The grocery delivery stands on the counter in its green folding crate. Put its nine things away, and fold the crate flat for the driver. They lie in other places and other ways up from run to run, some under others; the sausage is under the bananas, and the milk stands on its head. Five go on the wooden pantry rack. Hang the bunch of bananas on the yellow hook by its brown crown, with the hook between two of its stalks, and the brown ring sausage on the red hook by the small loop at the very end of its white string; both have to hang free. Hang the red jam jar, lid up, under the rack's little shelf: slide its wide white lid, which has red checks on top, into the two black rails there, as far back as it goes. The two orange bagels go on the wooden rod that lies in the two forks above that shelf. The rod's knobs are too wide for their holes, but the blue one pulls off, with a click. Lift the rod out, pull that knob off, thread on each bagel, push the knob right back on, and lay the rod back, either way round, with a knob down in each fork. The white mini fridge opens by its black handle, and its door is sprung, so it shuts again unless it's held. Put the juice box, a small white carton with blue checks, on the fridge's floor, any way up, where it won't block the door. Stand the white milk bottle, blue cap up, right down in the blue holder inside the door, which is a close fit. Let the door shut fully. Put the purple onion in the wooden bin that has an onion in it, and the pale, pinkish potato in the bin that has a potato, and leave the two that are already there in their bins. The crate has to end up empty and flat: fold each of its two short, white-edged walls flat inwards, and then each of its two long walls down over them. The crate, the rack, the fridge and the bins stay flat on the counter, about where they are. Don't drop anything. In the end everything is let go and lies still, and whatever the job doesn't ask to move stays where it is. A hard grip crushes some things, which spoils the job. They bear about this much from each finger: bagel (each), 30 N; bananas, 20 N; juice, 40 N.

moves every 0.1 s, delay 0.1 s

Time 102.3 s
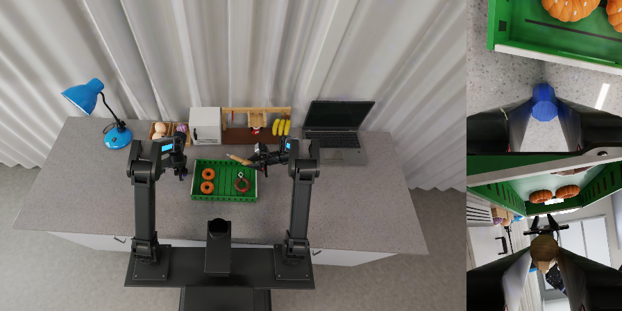C559 R512741385407537499494483402028 L437766388500600499514499401029

L499500501501500500515
L499498500
L499498501
L499498501
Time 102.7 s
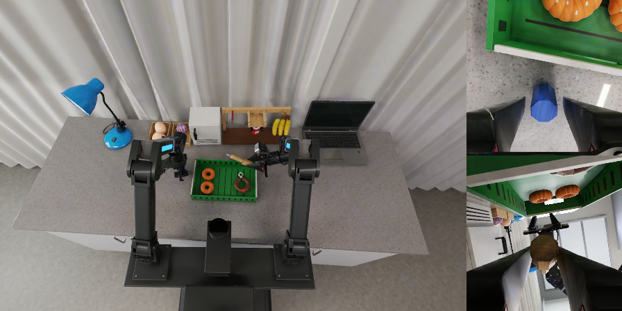C559 R512741385407537499494483402028 L437766388501600500514500401045

L500498501
L500498501
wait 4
L500495500
L500490500
L502473497500502500500
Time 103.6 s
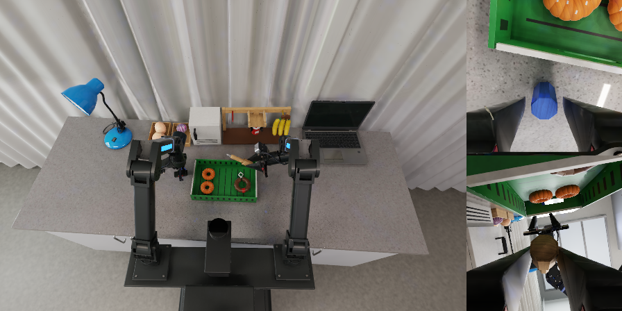C559 R512741385407537499494483402028 L437765388500600500514500401045

L504459493500504500500
L515444475500515501500
L524438458499526501500
L532451451498535501532
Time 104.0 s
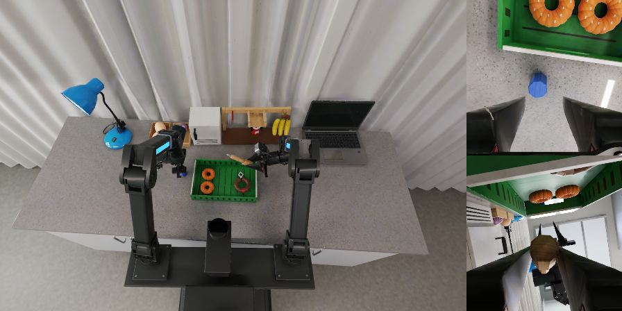C559 R512741385407537499494483402028 L440747383500600502504502400045

L532467454498538501532
L533495465498539501519
L533512476499539501500
L534539490499539501500
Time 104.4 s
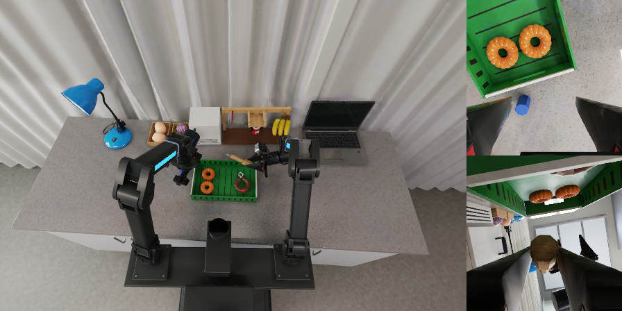C559 R512741385407537499494483402028 L453737368500600500458500409077

L536556501500539500500
L528556506501531499500
L521546508502523499500
L511525507502512499500
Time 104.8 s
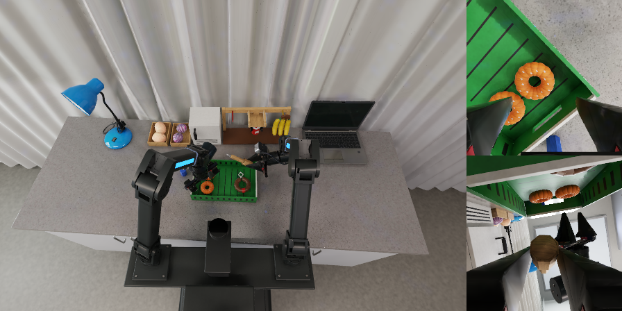C559 R512741385407537499494483402028 L464755366499600498424498435077

L506509504502505499500
L503500504
L502500503
L502500502
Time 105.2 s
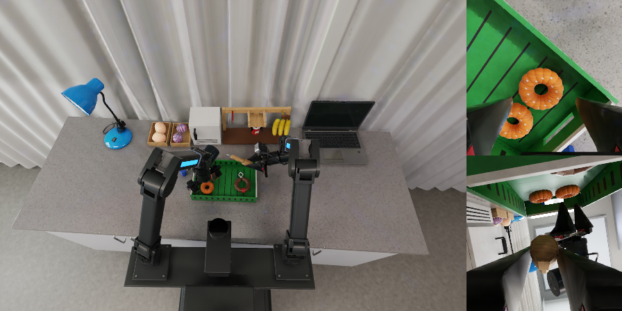C559 R512741385407537499494483402028 L466760367499600499420499440077

L502500502
hold
hold
hold
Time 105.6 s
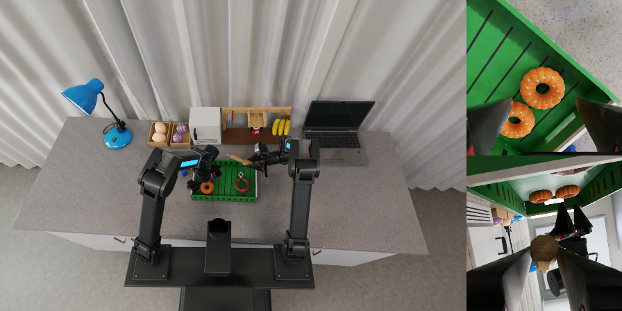C559 R512741385407537499494483402028 L466760368499600500419499441077

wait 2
L500507500
L500513500
L500521499
L500525498
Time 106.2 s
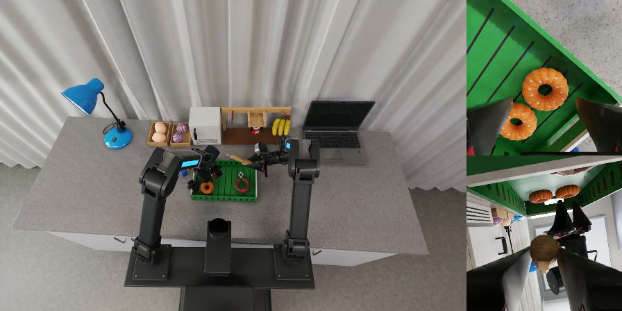C559 R512741385407537499494483402028 L467762368500600501419500441077

L500519499
L500511499
L499505499
L499504498
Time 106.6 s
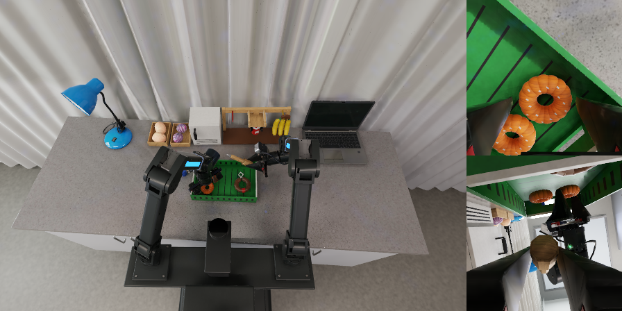C559 R512741385407537499494483402028 L467768368500600501419501441077

L499503498499500500493
L499503498499500500493
L498503498499500500486
L499503498499500500486
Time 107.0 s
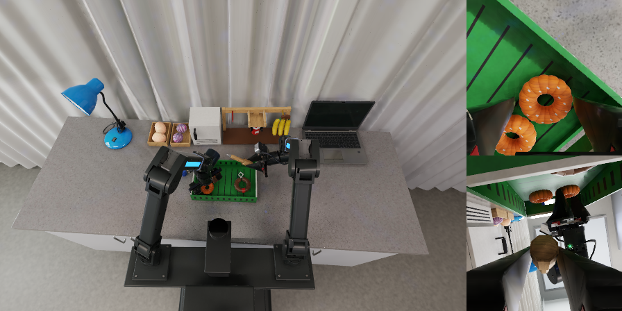C559 R512741385407537499494483402028 L467768368500600501419501441069

L499502498499500500486
L499502498499500500486
L499502499499500500493
L499502499499500500493
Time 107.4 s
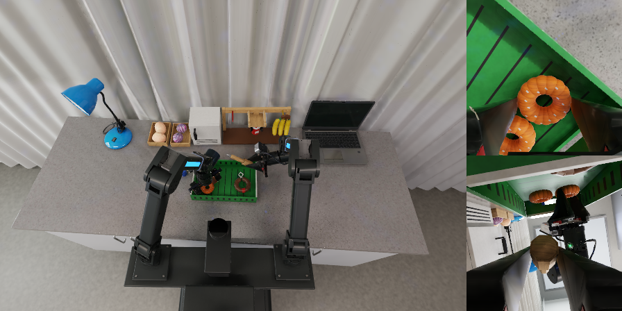C559 R512741385407537499494483402028 L467768368500600501419501441063

L499501499499500500493
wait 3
L500496499
L500492499
L500475500
L500458500499499499490
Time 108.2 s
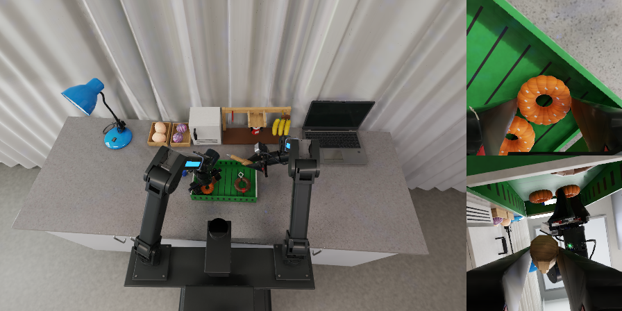C559 R512741385407537499494483402028 L466767367500600499419499441063

L506447509497491492490
L510446513492484486490
L513450516486477479490
L516452518483472475490
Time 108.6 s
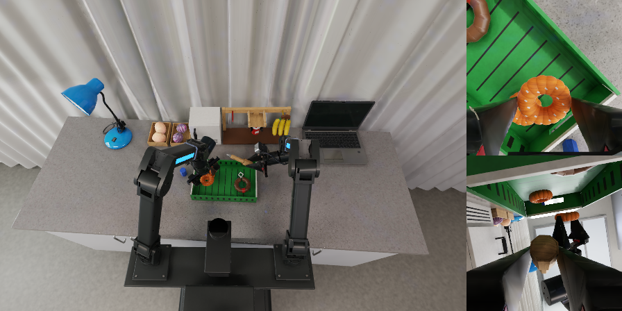C559 R512741385407537499494483402028 L469750372512599494427505431063

L518455519480470473490
L519457518478471472490
L520458518477472472490
L520458520476472472490
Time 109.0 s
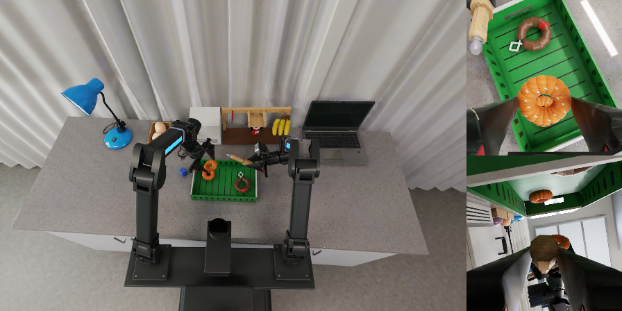C559 R512741385407537499494483402028 L474735381548586484459506409063

L520461520476475472490
L520463519477477473490
L521476512483484480490
L524487506490491487490
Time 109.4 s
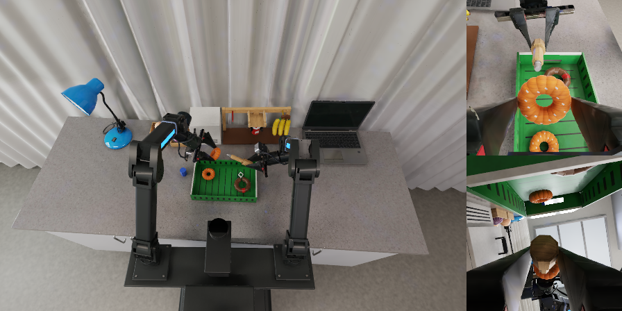C559 R512741385407537499494483402028 L480724389578560484489488401063

L521496502495496493490
L517498498498498496490
L510497499
L505493500
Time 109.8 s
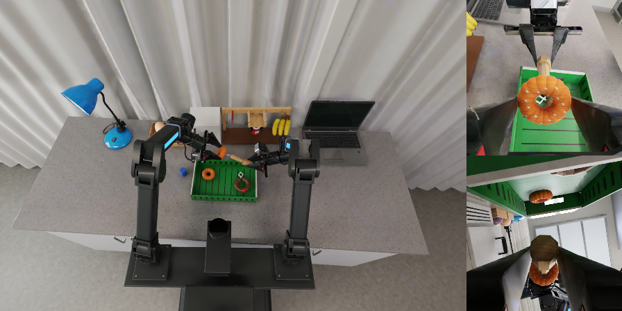C559 R512741385407537499494483402028 L486725390583554485493482402063

L503490501
L503490500
L503490500
L503490500
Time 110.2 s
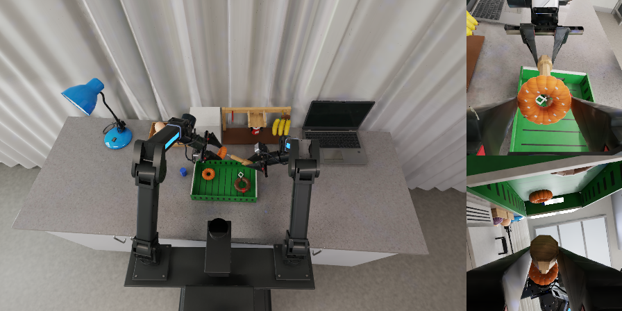C559 R512741385407537499494483402028 L486726390583553485494482402063

L503492500
L502495500
L501498499
hold
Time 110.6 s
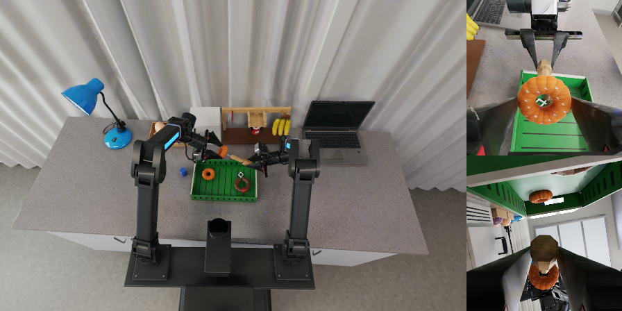C559 R512741385407537499494483402028 L487724390584552485494483402063

hold
hold
hold
L502502499
L504503499
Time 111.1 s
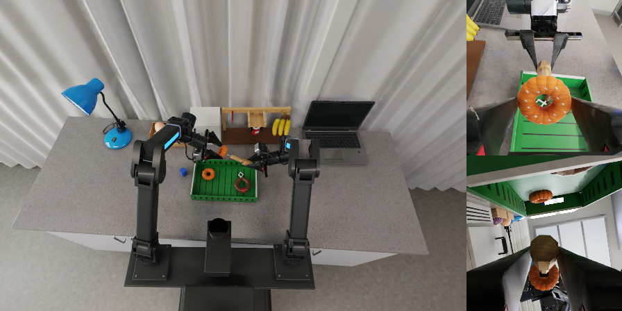C559 R512741385407537499494483402028 L487723390584552485494483402063

L508505498
L511508498500500499490
L514509498
L515509499
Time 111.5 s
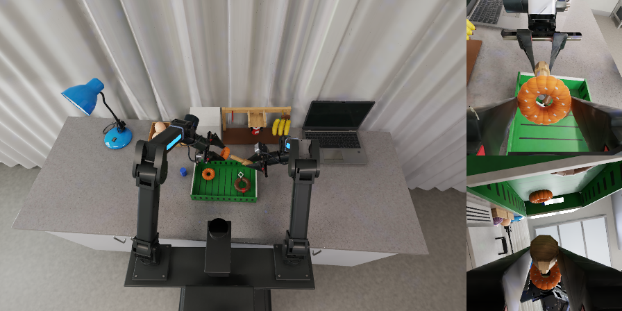C559 R512741385407537499494483402028 L490725388584552485493482402063

L516511499
L516512499
L517514498
L518514498
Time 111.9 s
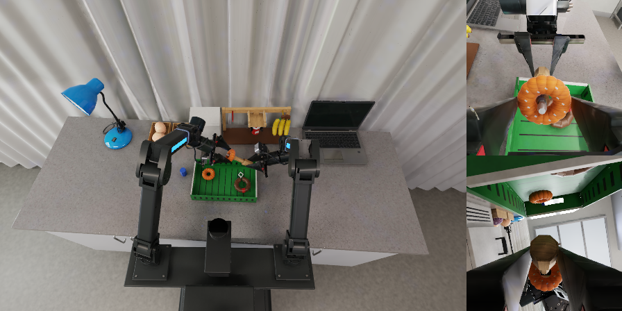C559 R512741385407538499494483402028 L496728388585551485494482402063

L521514496
L520513496
L515511497
L511508498
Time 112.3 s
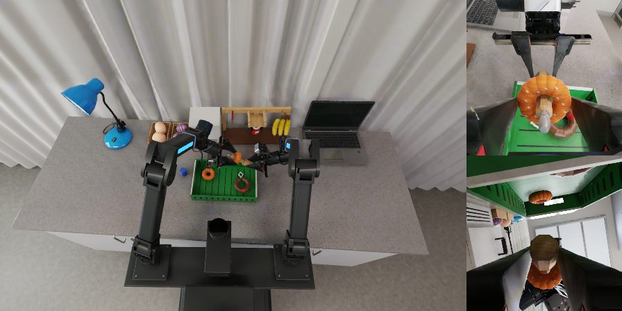C559 R512741385407538499494483402028 L502732387584552485494483402063

L506505499
L503504499
L501503499500500500514
L501503499500500500513
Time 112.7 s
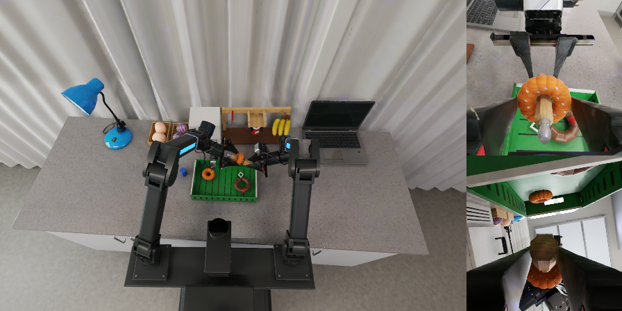C559 R512741385407537499494483402028 L504733386584552486494482402065

L501503500500500500509
L500502501
L500502501
L500502501
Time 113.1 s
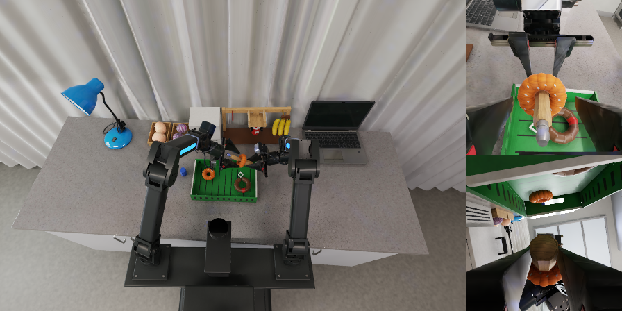C559 R512741385407537499494484402028 L505734386585551485494482402075

L500502500
hold
hold
hold
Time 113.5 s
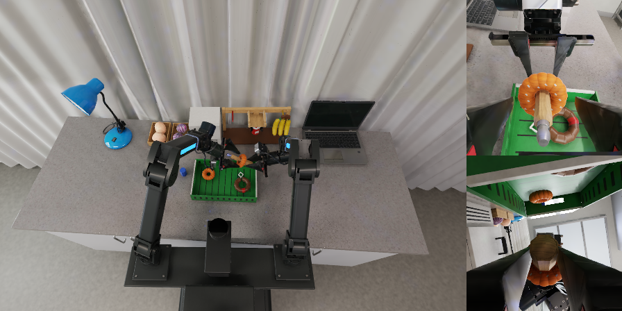C559 R512741385407537499494484402028 L505734386585551485494482402075

L495498501
L490495502
L476487505
L465477508
L459472507503502501500
L457473505505503503500
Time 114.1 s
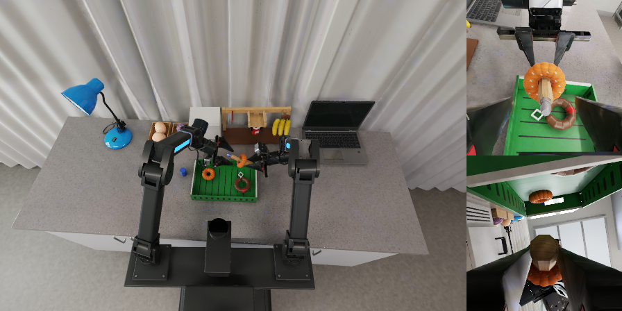C559 R512741385407537499494483402028 L495730388584552486495482402075

L463492498513512516500
L467509494521519528500
L470531491527528537500
L469545491528533541500
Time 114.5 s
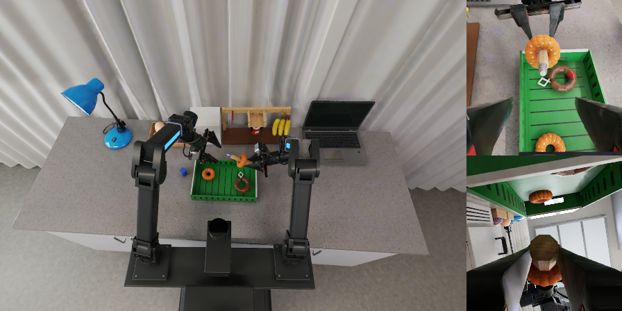C559 R512741385407537499494483402028 L482729389567573485482497402075

L468560494527537542500
L467569497525538542500
L473560501519531533500
L479546503514524526500
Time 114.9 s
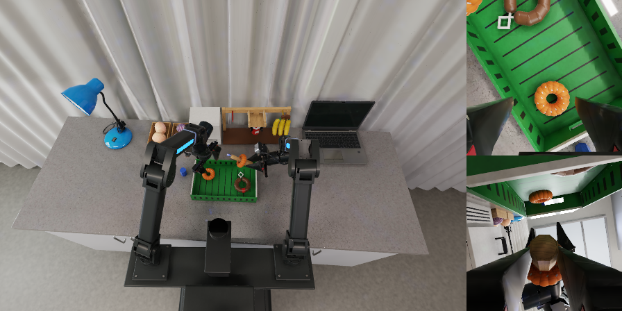C559 R512741385407537499494483402028 L472751384517598492440504420075

L487521506509513514500
L493506505505506506500
L496499504502502502500
L497498503
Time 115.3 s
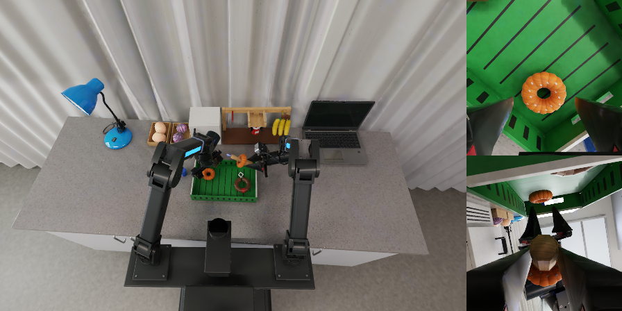C559 R512741385407537499494483402028 L468760384501600499428500431075

L497498503
L497498503
L497498502
L498498501
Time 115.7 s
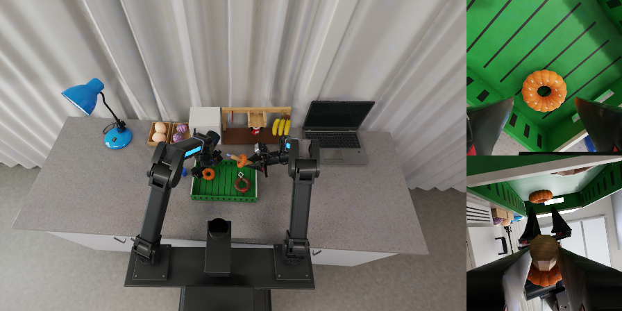C559 R512741385407537499494483402028 L468760385500600500428500431075

hold
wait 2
L500506500
L500512501
L500521501
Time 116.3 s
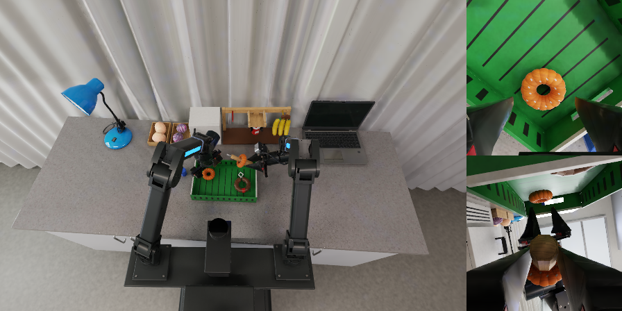C559 R512741385407537499494483402028 L468760385499600500427500431075

L499527499
L499521498
L500512499
L500506500
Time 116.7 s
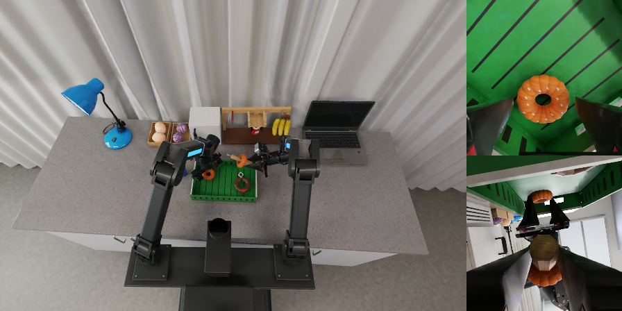C559 R512741385407537499494483402028 L468767385499600500427499431075

L500505499
L500504499500500500493
L500504499500500500493
L499504498499500500486
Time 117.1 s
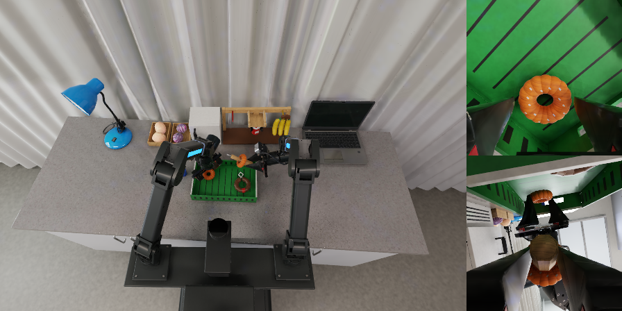C559 R512741385407537499494483402028 L468768386500600501427500431071

L499503498499500500486
L500502499500500500486
L500501499500500500486
L500501499500500500493
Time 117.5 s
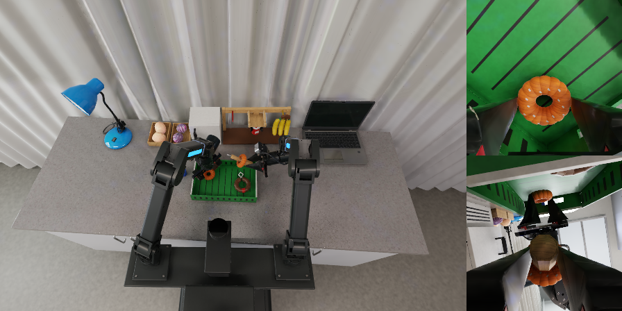C559 R512741385407537499494483402028 L468768385499600500427500431063

L500501499500500500493
L500501499500500500493
hold
hold
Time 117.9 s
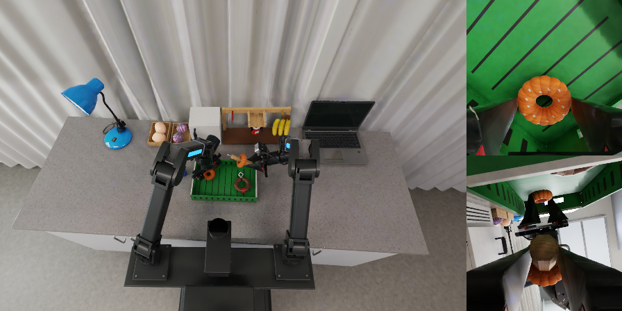C559 R512741385407537499494483402028 L468768385500600501427500431063

hold
L500495499
L500489500
L501470500499499499490
L502451501499498497490
L509440505495489486490
L512441505489480478490
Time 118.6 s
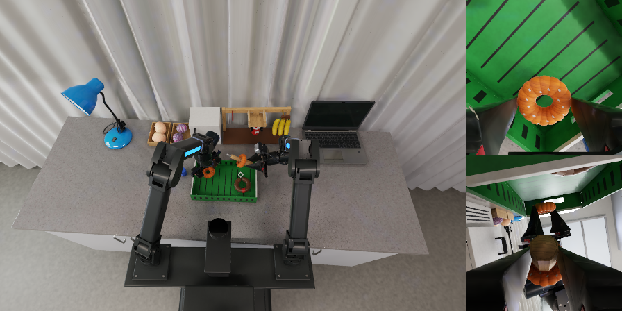C559 R512741385407537499494483402028 L468758385503600498429501430063

L515446502483473471490
L517448502480471467490
L521449503478471465490
L522449504476471464490
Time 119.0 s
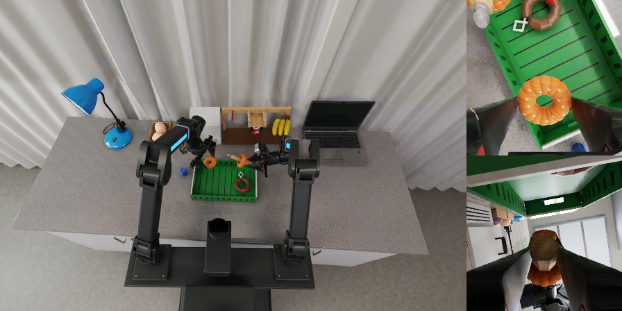C559 R512741385407537499494483402028 L472740388539591487457506410063

L522452504475473465490
L521456504475476465490
L523469503481483473490
L525482501487489481490
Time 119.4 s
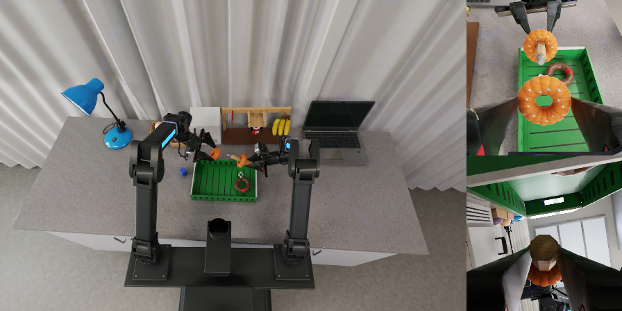C559 R512741385407537499494483402028 L479726389577562484488490401063

L523491500493495490490
L519494500497498495490
L510494501499499497490
L505494500499499497490
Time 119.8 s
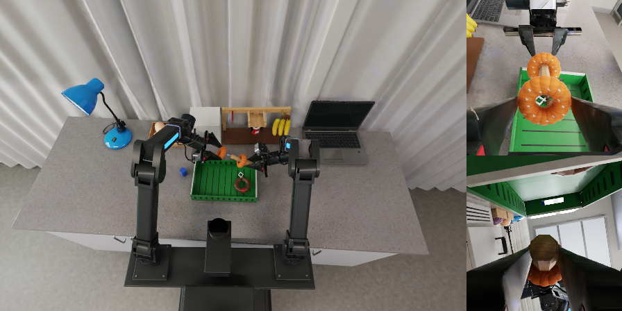C559 R512741385407537499494483402028 L486725389584553485493483402063

L502493500
L502492501
L502491501
L502491501
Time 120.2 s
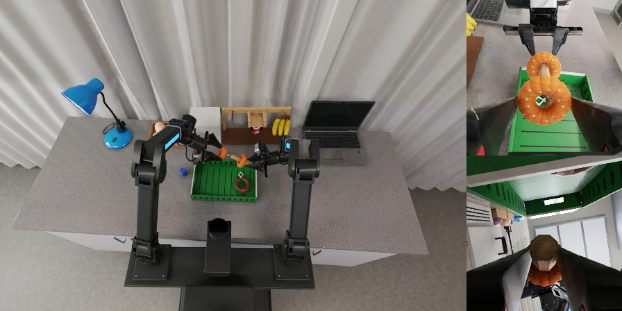C559 R512741385407537499494483402028 L487726389584552485494482402063

L501492501
L501494501
L500496501
hold
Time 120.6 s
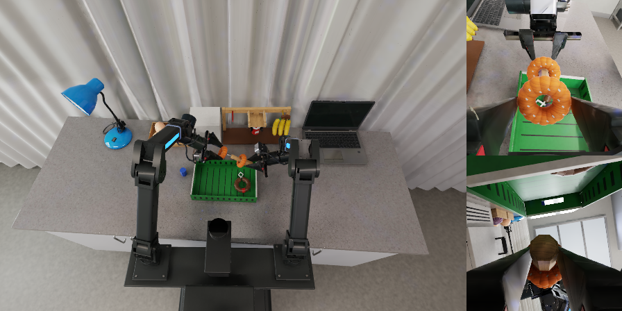C559 R512741385407537499494483402028 L487724389585551485493482402063

hold
hold
hold
L503500499
L505501499501500501490
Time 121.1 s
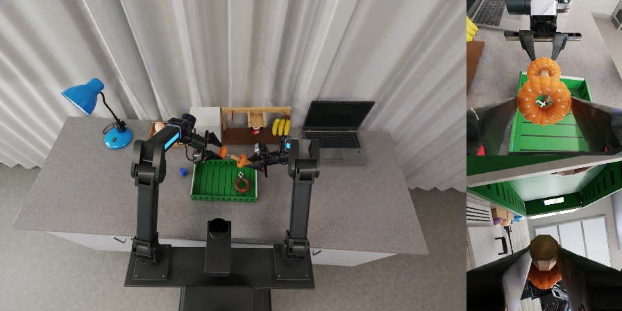C559 R512741385407537499494483402028 L487724389585551485494482402063

L510503498501500502490
L513506497500501503490
L515510497500500503490
L515512498
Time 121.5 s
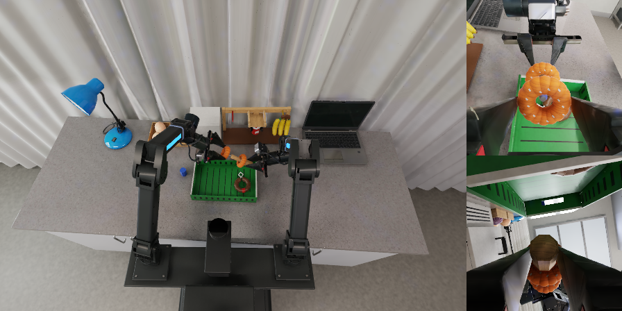C559 R512741385407537499494483402028 L491724389584551485493482402063

L515514498
L515514498
L516515498
L517515498
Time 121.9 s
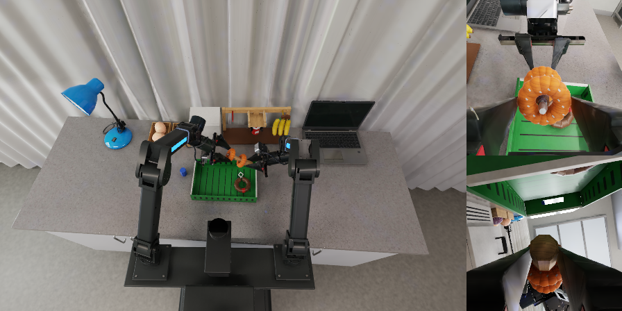C559 R512741385407537499494483402028 L496727388584552486494483402063

L516513496
L513510496
L506507498
L503505498
